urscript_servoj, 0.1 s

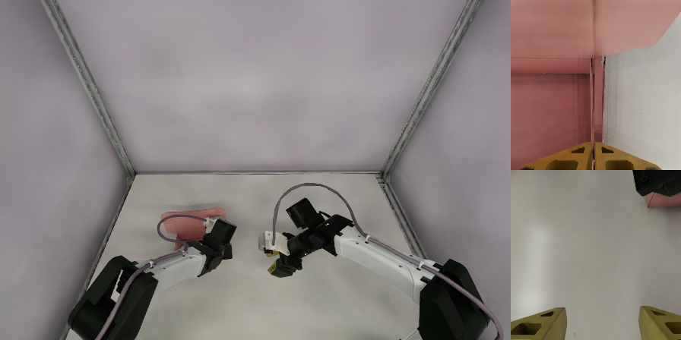R joints 35 94 70 -40 -33 -49, 259 -12 147, -3 66 -75, 100 2 -2, 40. L joints -31 96 50 -11 -21 -31, 363 161 54, 61 6 -79, 10 -99 1, 0. Camera -73 42 861, 70 -2 -71, -1 -100 1
servoj([0.6115, 1.6468, 1.2172, -0.7016, -0.5776, -0.8524]) # right
rq_move(145) # right
servoj([-0.5345, 1.6834, 0.8689, -0.1893, -0.3698, -0.5328]) # left
rq_move(255) # left

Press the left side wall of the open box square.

rq_move(144) # right
servoj([-0.5328, 1.6777, 0.8876, -0.2214, -0.3636, -0.5301]) # left
